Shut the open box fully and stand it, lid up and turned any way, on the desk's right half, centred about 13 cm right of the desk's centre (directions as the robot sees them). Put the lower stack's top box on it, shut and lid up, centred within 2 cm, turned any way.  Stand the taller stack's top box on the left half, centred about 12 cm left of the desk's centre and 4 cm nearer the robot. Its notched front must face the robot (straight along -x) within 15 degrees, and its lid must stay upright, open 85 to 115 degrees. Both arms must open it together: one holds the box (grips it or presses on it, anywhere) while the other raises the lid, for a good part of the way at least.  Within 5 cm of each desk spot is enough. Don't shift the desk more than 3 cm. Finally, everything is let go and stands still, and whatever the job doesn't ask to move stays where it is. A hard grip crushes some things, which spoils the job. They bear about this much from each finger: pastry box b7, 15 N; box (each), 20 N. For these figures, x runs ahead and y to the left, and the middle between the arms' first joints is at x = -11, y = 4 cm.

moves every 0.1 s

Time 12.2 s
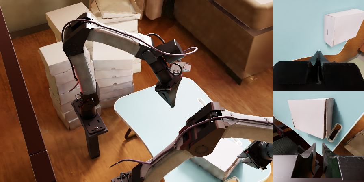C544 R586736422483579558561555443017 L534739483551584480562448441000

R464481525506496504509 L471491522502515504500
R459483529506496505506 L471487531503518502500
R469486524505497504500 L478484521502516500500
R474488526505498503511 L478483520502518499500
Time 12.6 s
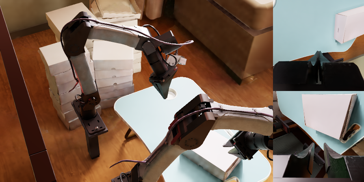C544 R575732429476576560562560449026 L528738494546586480558454433000

R475491529506499504511 L476484522503519499500
R470492535506498505507 L474483529503519499500
R479492530505499503500 L478486522502516499500
R485494533505501502507 L477488520502517500500
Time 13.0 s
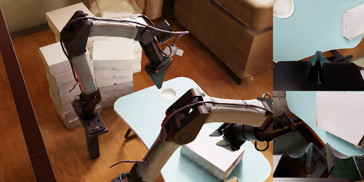C544 R565730437468572561559566453035 L523735505545587481549458424000

R488497536505503502507 L476490521501518501500
R486500543505503503505 L474489529502518501500
R492499536505503501500 L480492521500515502500
R494499537506504501507 L478494518500516502500
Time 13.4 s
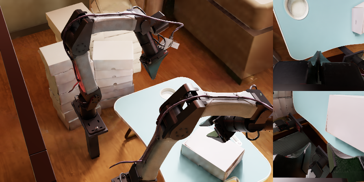C544 R559730447464569562555570455042 L518732516542589482541463417000

R493500539506504501507 L477494520499517502500
R489500544506504502500 L475493528500518501500
R492499538506503501500 L480494520499515501500
R494499538506504501506 L480494518499516501500
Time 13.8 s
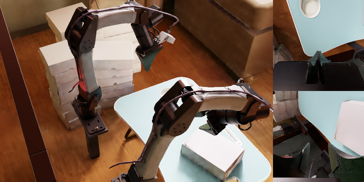C544 R554731457460566563551573455048 L512731526539590482532468411000

R494499540506505501506 L478494519499516501500
R490501546506504502500 L476493528500517501500
R492499539507503501500 L480495520499514501500
R494498540507504501506 L480496519499515502500
